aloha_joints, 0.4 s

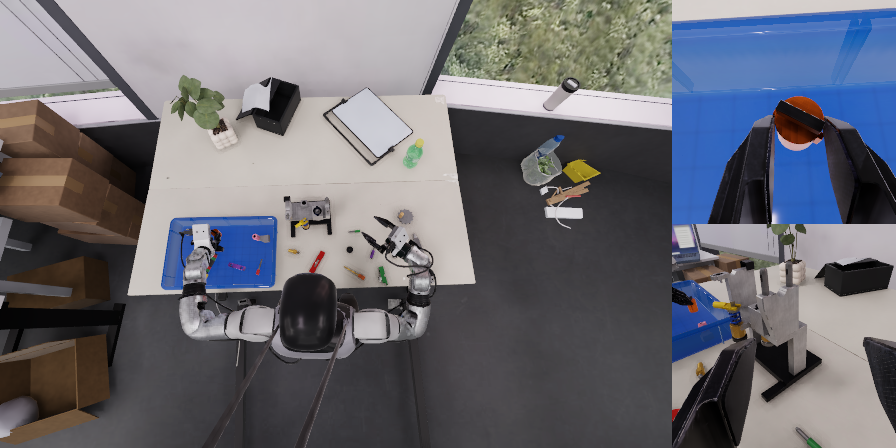R joints -6 -44 -25 -22 47 31 55, 283 -154 196, 60 80 -7, 80 -60 -1, 59. L joints 3 69 12 8 -59 36 -13, 284 379 44, 70 5 -71, 4 -100 -3, 26. Camera 19 -43 1053, 30 0 -95, 3 -100 1
[0.056, 1.201, 0.203, 0.143, -1.025, 0.623, -0.229, 0.31, -0.098, -0.770, -0.438, -0.380, 0.821, 0.543, 0.962, 0.71]

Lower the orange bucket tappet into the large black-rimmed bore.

[0.081, 1.242, 0.278, 0.104, -1.084, 0.679, -0.218, 0.15, -0.098, -0.770, -0.438, -0.380, 0.821, 0.543, 0.962, 0.72]
